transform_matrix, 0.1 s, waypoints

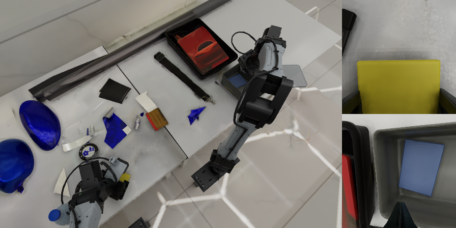R 252 -597 130, 35 -20 -91, -93 0 -36, 0. L 202 123 23, 19 -29 -94, -87 -50 -2, 69. Camera 9 0 810, 35 -26 -90, -60 -80 0
right matrix: -0.069 -0.933 0.355 0.252 -0.981 -0.002 -0.195 -0.597 0.182 -0.361 -0.914 0.130; gripper: 0.000
left matrix: 0.460 -0.868 0.189 0.202 -0.817 -0.497 -0.292 0.123 0.347 -0.020 -0.938 0.023; gripper: 0.069

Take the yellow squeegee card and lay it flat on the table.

right matrix: -0.073 -0.937 0.341 0.247 -0.982 0.008 -0.187 -0.596 0.173 -0.348 -0.921 0.127
left matrix: 0.469 -0.868 0.161 0.194 -0.818 -0.496 -0.291 0.127 0.332 0.004 -0.943 0.018; gripper: 0.096
